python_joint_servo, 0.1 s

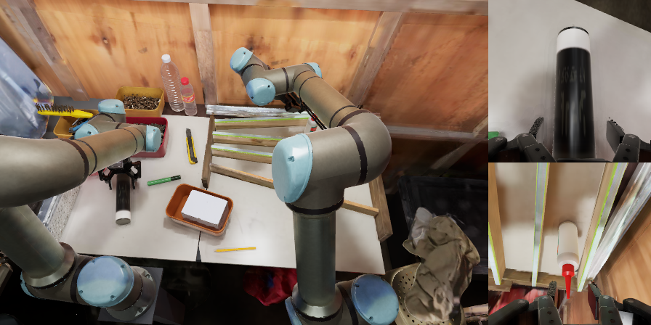R joints 108 -57 78 -102 -135 102, 649 -178 192, 11 -70 -71, 99 17 -1, 38. L joints 86 -78 122 -108 -88 -22, 350 450 39, -44 8 -89, -26 94 21, 72. Camera -120 -18 1007, 53 3 -85, 6 -100 1
right.servo_j([1.883, -0.997, 1.360, -1.787, -2.348, 1.786])
right.gripper.move(0.038)
left.servo_j([1.504, -1.359, 2.130, -1.892, -1.537, -0.376])
left.gripper.move(0.072)

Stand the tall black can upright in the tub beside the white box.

left.servo_j([1.503, -1.340, 2.147, -1.927, -1.535, -0.375])
